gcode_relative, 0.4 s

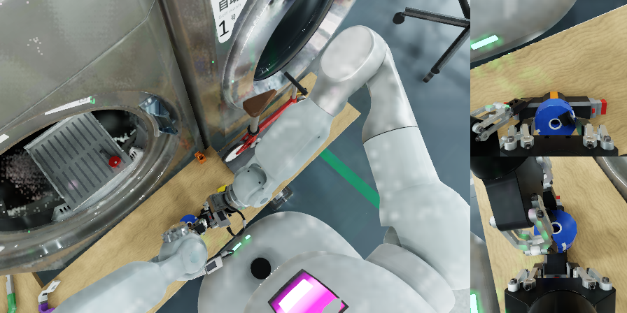R 329 36 260, 16 47 -87, 95 -31 0, 36. L 341 80 297, 28 -9 -96, 33 94 1, 61. Camera 203 13 1180, 23 -20 -95, -66 -75 0

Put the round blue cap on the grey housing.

T1 G91 G1 X0.0 Y0.0 Z0.0 A0.0 B0.0 C0.0 S19.6
T2 G91 G1 X-0.1 Y0.0 Z-3.3 A0.0 B0.0 C0.0 S45.8
